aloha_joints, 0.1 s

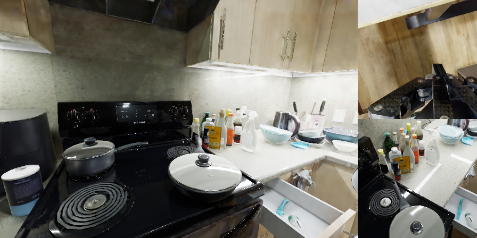R joints -33 26 -12 -157 -10 175 -18, 214 -252 -131, -17 1 -99, 27 96 -4, 0. Camera 165 467 365, 89 -42 -20, -42 -91 2
[-0.581, 0.458, -0.213, -2.732, -0.174, 3.048, -0.318, 0.00]

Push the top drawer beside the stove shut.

[-0.617, 0.477, -0.184, -2.715, -0.168, 3.076, -0.330, 0.00]
